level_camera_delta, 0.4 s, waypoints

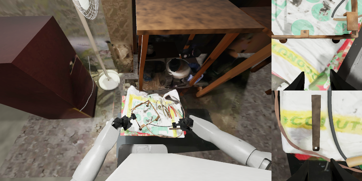R 418 960 170, 2 100 0, -6 0 100, 29. L -57 869 187, 41 89 22, 48 -1 -88, 33. Base. Camera 1072, -1 86 51, 100 1 0

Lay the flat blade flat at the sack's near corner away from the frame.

R499501497499501501501 L501500500500500500501 B500500500
